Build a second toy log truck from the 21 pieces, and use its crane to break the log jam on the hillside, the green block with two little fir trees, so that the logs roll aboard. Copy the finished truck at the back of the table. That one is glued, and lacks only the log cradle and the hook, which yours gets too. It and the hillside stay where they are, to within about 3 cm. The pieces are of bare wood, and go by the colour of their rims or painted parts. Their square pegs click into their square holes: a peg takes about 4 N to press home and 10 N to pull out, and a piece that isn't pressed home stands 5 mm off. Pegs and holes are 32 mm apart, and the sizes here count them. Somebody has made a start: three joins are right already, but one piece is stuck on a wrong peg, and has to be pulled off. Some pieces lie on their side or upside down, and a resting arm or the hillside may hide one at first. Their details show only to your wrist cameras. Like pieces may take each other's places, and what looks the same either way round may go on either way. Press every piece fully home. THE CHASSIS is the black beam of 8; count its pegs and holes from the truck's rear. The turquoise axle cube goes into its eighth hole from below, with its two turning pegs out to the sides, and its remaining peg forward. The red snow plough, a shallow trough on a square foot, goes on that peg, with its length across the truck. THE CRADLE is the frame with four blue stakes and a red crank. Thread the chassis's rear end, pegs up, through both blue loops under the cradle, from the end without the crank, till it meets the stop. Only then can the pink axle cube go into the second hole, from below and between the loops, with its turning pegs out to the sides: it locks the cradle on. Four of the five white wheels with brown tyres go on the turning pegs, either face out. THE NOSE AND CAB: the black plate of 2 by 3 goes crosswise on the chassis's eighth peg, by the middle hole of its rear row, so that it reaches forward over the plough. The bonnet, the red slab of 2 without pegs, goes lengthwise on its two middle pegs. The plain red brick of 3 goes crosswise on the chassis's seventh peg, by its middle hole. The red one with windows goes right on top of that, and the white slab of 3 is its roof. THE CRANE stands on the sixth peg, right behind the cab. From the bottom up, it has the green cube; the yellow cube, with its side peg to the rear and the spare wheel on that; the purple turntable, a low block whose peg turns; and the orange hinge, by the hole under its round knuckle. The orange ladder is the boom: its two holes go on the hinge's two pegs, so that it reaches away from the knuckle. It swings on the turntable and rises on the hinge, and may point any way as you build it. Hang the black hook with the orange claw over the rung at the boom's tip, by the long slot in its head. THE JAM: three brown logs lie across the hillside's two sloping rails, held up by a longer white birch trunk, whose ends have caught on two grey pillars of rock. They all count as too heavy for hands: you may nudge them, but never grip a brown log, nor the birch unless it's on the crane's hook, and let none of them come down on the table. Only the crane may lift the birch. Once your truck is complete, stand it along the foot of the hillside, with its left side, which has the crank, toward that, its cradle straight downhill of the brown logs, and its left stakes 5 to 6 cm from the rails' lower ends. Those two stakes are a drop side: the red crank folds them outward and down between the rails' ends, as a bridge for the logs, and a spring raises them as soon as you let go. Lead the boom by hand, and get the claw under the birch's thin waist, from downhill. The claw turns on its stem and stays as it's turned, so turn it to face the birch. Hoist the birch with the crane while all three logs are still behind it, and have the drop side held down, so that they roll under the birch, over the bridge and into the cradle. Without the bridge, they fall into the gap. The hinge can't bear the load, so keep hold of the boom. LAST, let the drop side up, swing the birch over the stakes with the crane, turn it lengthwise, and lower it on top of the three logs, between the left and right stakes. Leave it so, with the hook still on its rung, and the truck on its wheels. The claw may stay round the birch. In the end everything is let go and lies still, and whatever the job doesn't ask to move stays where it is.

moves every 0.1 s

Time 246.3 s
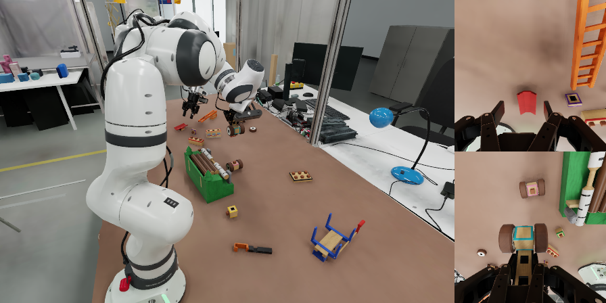C533 R508624501480585549408500461032e468526372 L430668615469586461579501438069e382522598

L497516491
L495522488
L495524486
L497521488
L499519489
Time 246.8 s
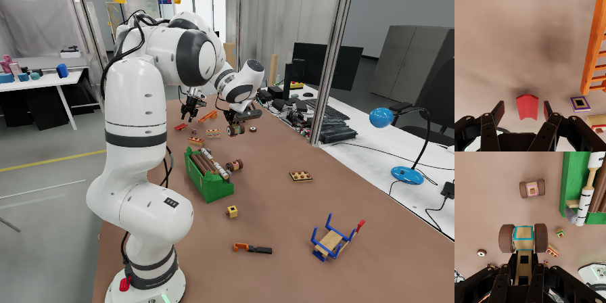C533 R508624501480585549408500461032e468526372 L427673613469587461578501438069e384522599

L500516491499500500500
L501515491
L502512492
L502512492
L502512492
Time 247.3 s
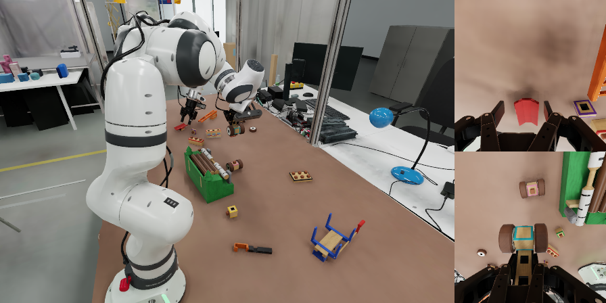C533 R508624501480585549408500461032e468526372 L426678611469587462578501437069e386523600

L502511493
L502510493
L502510493
L503508494
L503507495
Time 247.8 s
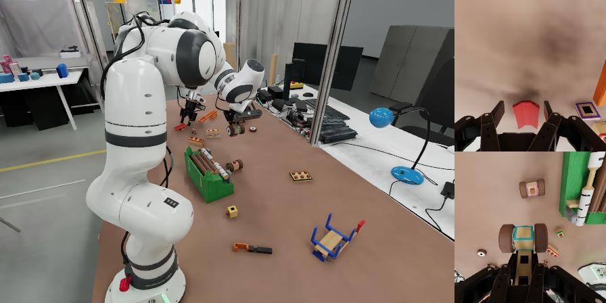C533 R508624501480585549408500461032e468526372 L425680610469587462578501437069e387524600

L503505495
L504505495
L504504495
L504504495
L504504495
L504504495
L504504495
L503504496
L503504498
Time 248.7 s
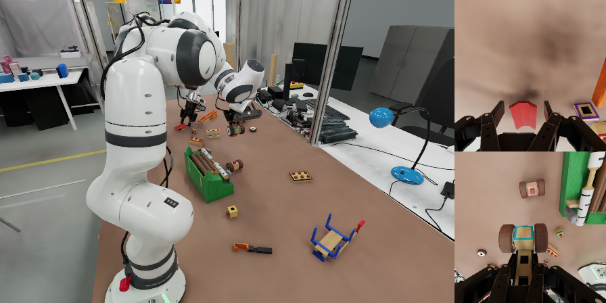C533 R508624501480585549408500461032e468526372 L426680609469587461578500438069e388524600

L502502500
L502501501
L502500502
L503500502
L503500502
L503500502
L502500502
L502500502
L502500501
L502500501
hold
R499500500500497497490 L501500501500500500460
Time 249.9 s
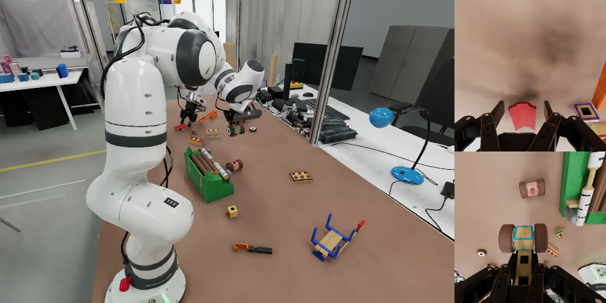C533 R508624501480585549408500461032e468526372 L426681609469587461578500438069e388524600

R498500500500494494490 L501500501500500500460
R496500500499489489490 L501497501500500500460
R494500500499485484490 L501494501500500500460
R493499501499483481490 L501487501500500500460
R493498502500482479490 L501480501500500500460
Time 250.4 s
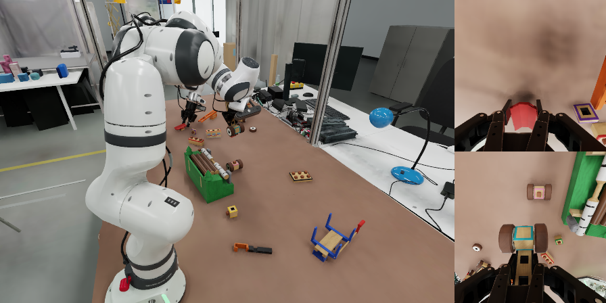C533 R506624501484588545416512447032e467525372 L426680609469587461578500438044e388524600

R494498501500481478490 L500469500500500500460
R494499500500481478490 L498460499499500501460
R495500498499480478490 L496453499
R495500498499480479490 L495450500
R495499498500479479490 L497458496498501499490
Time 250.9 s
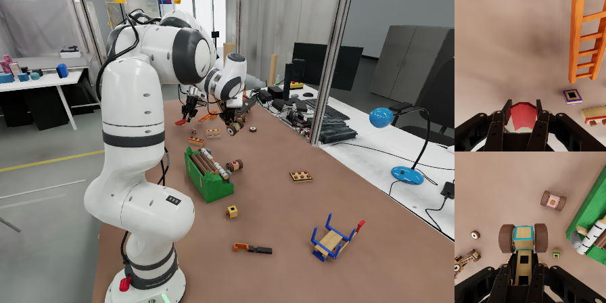C533 R503624502494591541437528428032e465525372 L429670608471587460578497437044e382521597

R495499498500479479490 L499466492496503497490
R494499498500479479490 L504471483491506493490
R493499498500479479490 L510473473487509489490
R493498498500479480490 L515473466484510487490
R493498498500478480490 L518472464483512486490
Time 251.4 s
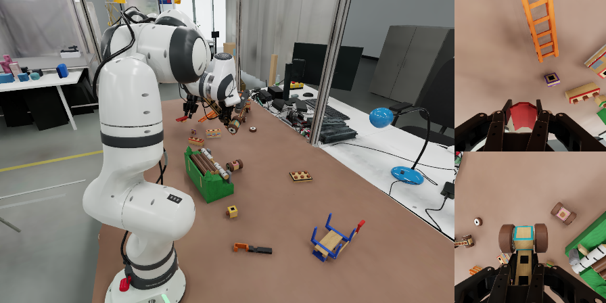C533 R500624503505592539466538414032e463524371 L434662601478584451571480433044e376519594

R493498498499478480490 L519471463482512485490
R493497498499478480490 L520470464481512485490
R493497499500477481490 L520470464481512485490
R492497500500477481490 L520470465481513484490
R492497499500477481490 L520470465482513484490
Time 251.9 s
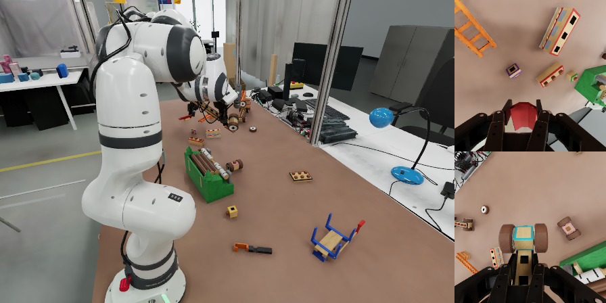C533 R498623503514591540499540408032e462524370 L443654588486575436553451431044e376519593

R492497499499477481490 L521471465482513485490
R491497499499476481490 L521472465481513485490
R490497500499476482490 L522474465481513485490
R490497500499476482490 L522476466481513485490
R490497500499476482490 L522477466481513486490
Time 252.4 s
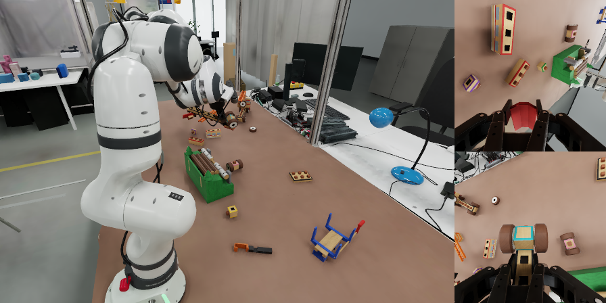C533 R496623503522588541532534411032e461523369 L451645575491562422530427438044e379520593

R490496500499475482490 L522476466480513486490
R489496500499475483490 L523476466480513486490
R489496500499475483490 L523476467480513486490
R488496500499475483490 L523477467481513485490
R488496500499475483490 L523476467481514485490
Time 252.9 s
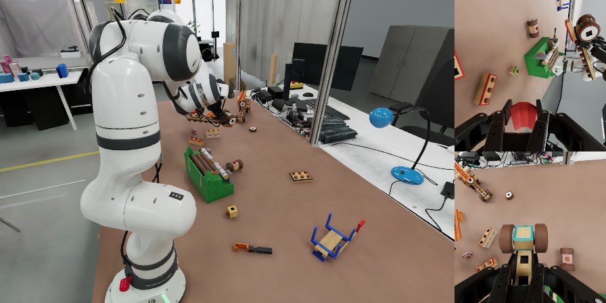C533 R494623504527585545561521424032e460523368 L460637562490545411504411454044e387523595

R487496500498474483490 L523476467480514485490
R487496500498474483490 L523476467480514486490
R487496500498474483490 L523476468480514486490
R487497500498474483490 L523476469480514486490
R486497500498474484490 L523476469481514486490
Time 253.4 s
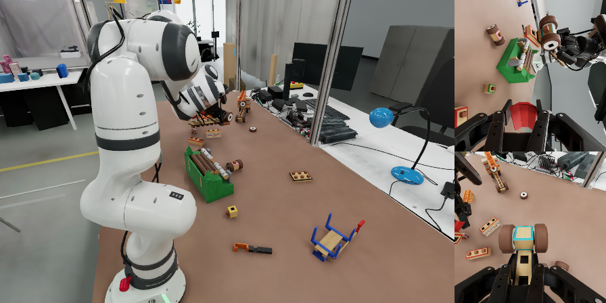C533 R491622505530582549581506442032e460522368 L468630550484529405481405474044e396527597

R486497500498474484490 L523476470481514485490
R485496499498474484490 L523476470481514485490
R486496499498475485490 L522477472481513486490
R486496499498478486490 L519479476483512489490
R487496499499480488490 L516482481485511491490
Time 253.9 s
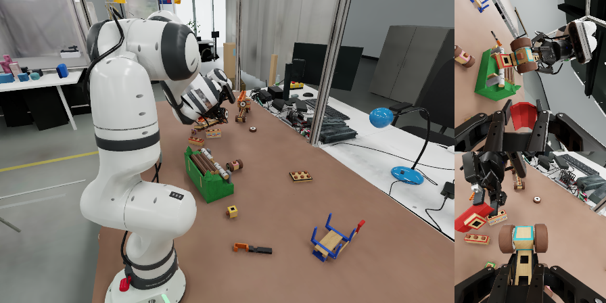C533 R488622505530579554594486468032e460522367 L478622537474511404458409501044e407535599

R489497499500486492490 L510487490490508495490
R489497499499485492490 L508488493492507496490
R489497499499484491490 L506488495493506496490
R488497499499483490490 L505487495493506497490
R489497498500486493490 L503489497495505498490
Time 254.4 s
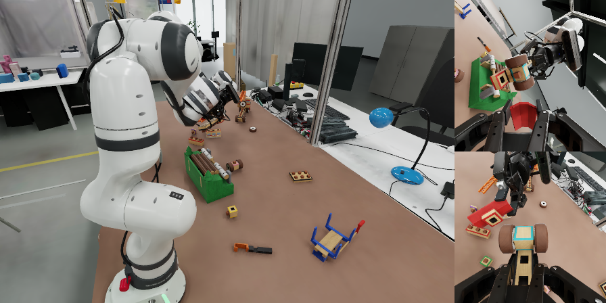C533 R487622506529577557596476483032e460522367 L481619532469505405451413512044e412540600

R488497498499484491490 L502490497495505499490
R487497498499480489490 L501491498496505499490
R488497498499483491490 L500492499496505500490
R488497498499481490490 L499493501497504501490
R488497498498479488490 L498494502498503501490
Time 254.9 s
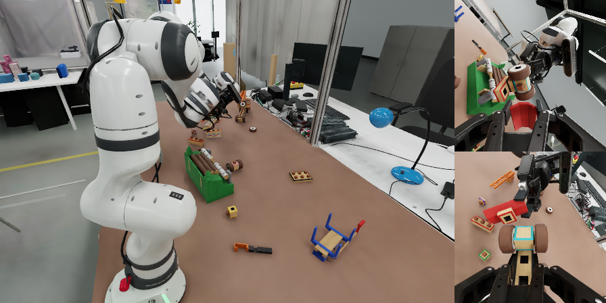C533 R485622506528576559594465501032e460522367 L483619531467502406449415516044e414542600

R488497498499479488490 L497494503499503502490
R489497498499481490490 L496493503499503502490
R491498497499485492490 L496493503499503502490
R492498497500487494490 L496493503499503502490
R492498497500491496490 L496494503499503502490
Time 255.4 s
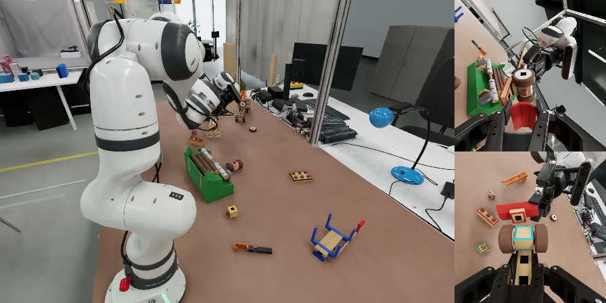C533 R484621506526574562588456517032e460522367 L483619531467502406449416516044e414542600

R492498497501493498490 L496494503499503502490
R492498497501494499490 L496494503499503502490
R492498498501495499490 L495494503500503502490
R492498497501495499490 L495494503500503502490
R492498497501496499490 L496495503500502502490
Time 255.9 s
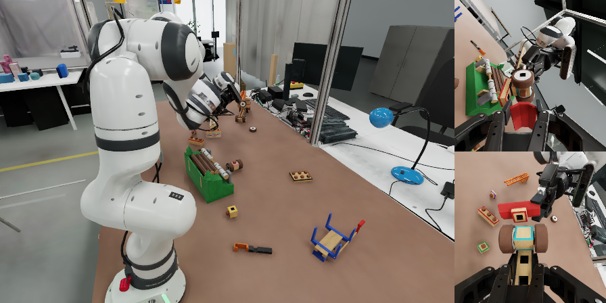C533 R483621506525574562587455519032e460522367 L483618531467501406449416517044e414542600

R492498497501496500490 L496496503500502502490
R492498497501496500490 L496496503500502502490
R492498497501496500490 L496497503500502502490
R492498497501496500490 L497497503500502502490
R492498497501496500490 L497497503500502502490
R492498497501496500490 L497497503500502502490
R494498497501497500490 L497497503500502502490
R496498498 L497496503500502502490
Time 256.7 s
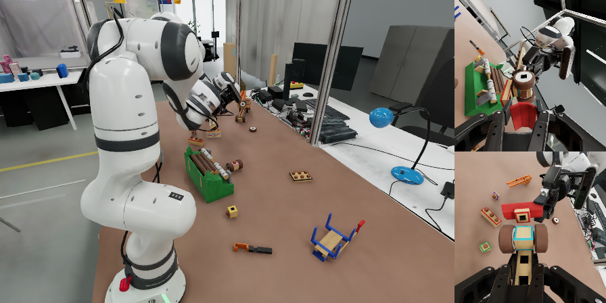C533 R482621506524574563587455521032e460522367 L483617531466501406449416518044e414542600

R498499499 L497497503
L498499503
L498500503
L498500503
L498500503
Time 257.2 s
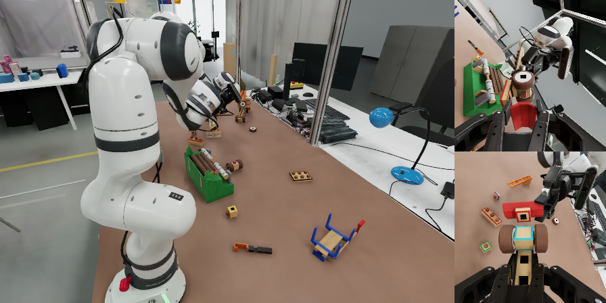C533 R482621505523574563587454521032e460522366 L482617531466500406449416518044e414543600

L498500503
L498500503
L499500503
L499501503
L498501503
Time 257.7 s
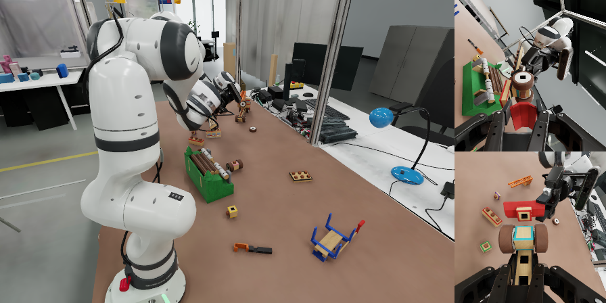C533 R482621505523574564586454522032e460522366 L482617531465500406451415518044e414543600

L498502502
L498502502
L501502497501501501490
L503502493500501502490
L504502491
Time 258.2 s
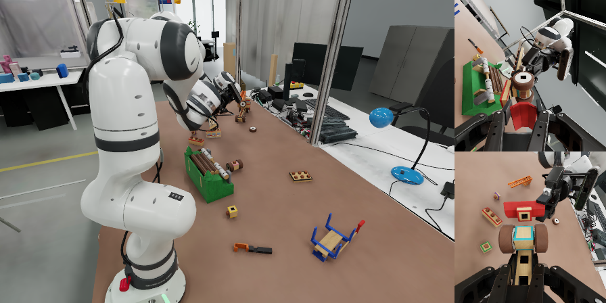C533 R482621505523574564587455521032e460522366 L483617531465500406452414518044e415543600

L504502489500501502490
L505501487499501502490
L506500488
L505499489
L505498489
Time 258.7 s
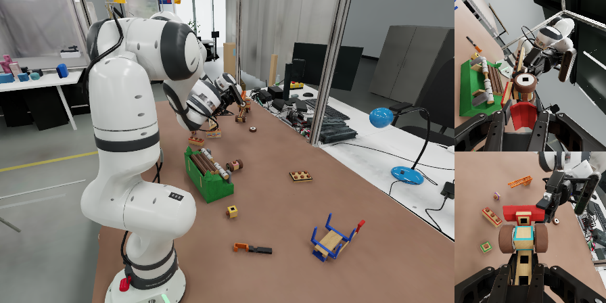C533 R482621505523574564587455521032e460522366 L483617528464499407454414519044e416545600

L505498490
L505497490
L505498491
L505498491
L505498492
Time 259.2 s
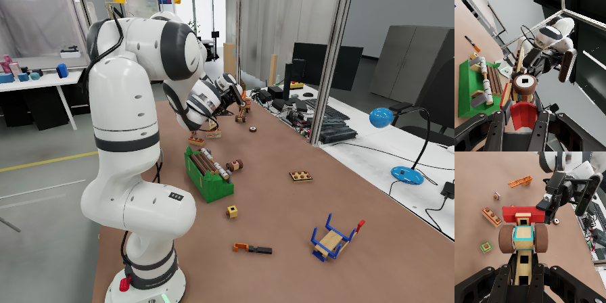C533 R482621505523574564587455521032e460522366 L483617527463499407454414520044e417545599

L505499493
L505499493
L505499493
L505499493
L505499493
L504500494
L504501496
L503502498
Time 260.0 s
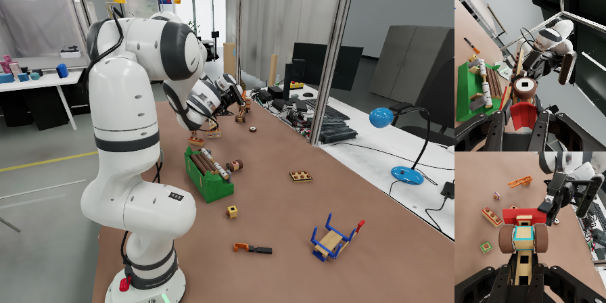C533 R482621505523574564587455521032e460522366 L484616525464498407454414520044e417545599

L502502499
hold
L501501498
L501500497
L500499496
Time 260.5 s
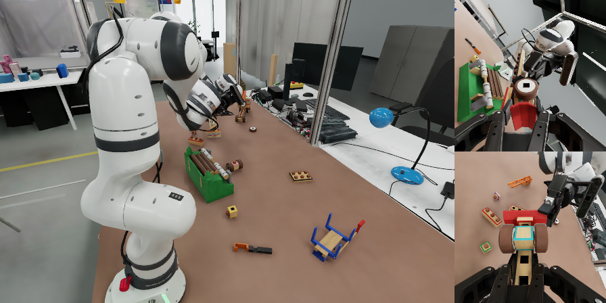C533 R482621505523574564587455521032e460522366 L485617525464498407454414520044e417545599

L500499496
L500499496
L500499497
L500499497
L500499496
L500499495
L500498494
L500498494
L500498494
L500498494
L500498494
L500498494
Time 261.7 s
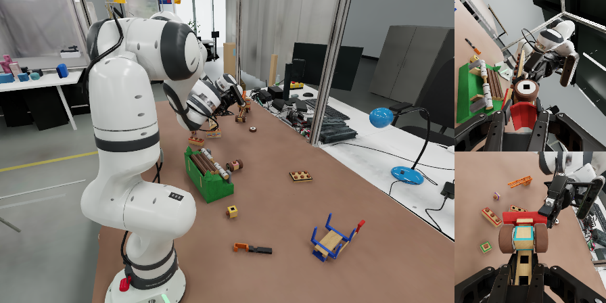C533 R482621505523574564586454521032e460522366 L485616524464498407454414520044e417545598

L500498494
L500498494
L499498495
R499499501 L499497495
R499498501 L499497495
R499498501 L499497495
R499498501 L499497495
R499498501 L499497496
R499498501 L499497496
R499498501 L499497496
R499498501 L499498499
R499498501 L498499502
R499498501 L498499504
R499498501 L498500507
R499498501 L497501510
R499499501 L497501510
L497501511
L497502512
L496502512
L496502511
L496502511
L496502511
L496502511
L496502511
L496502511
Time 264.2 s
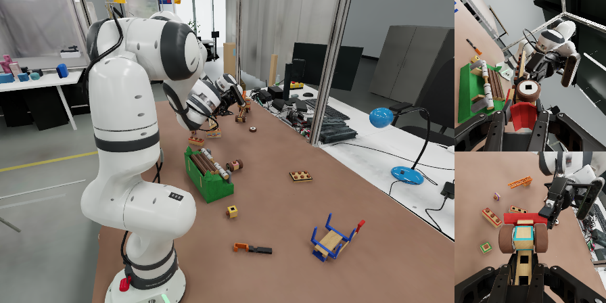C533 R481620506523573564586454521032e460522366 L485617524465498406453414519044e417545599

L496502510
L495501507
L494500504
L494499502
L494499502
L494499502
L494499502
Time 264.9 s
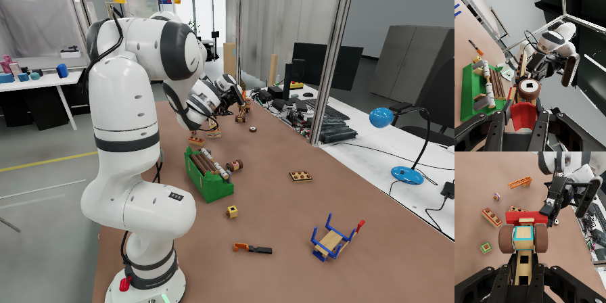C533 R481620506523573564586454521032e460522366 L486617526466498406454413518044e417545599

L494499502
L494500502
L496501502
L497501501
L498501501
L498501500
L498501500
L498501500
L498501500
L498501500
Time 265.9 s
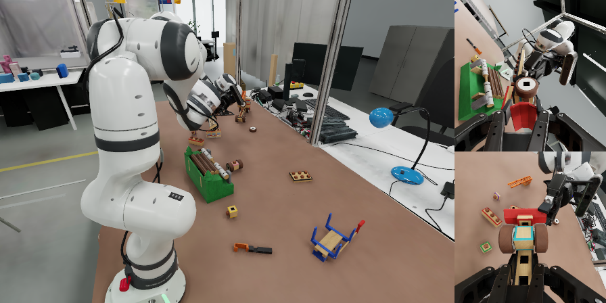C533 R482621506523574564587455521032e460522366 L485617526465498406454413519044e417545599

hold
L499500499
L500499497
L500499496
L500499495
L500498495
L501498495
L501498496
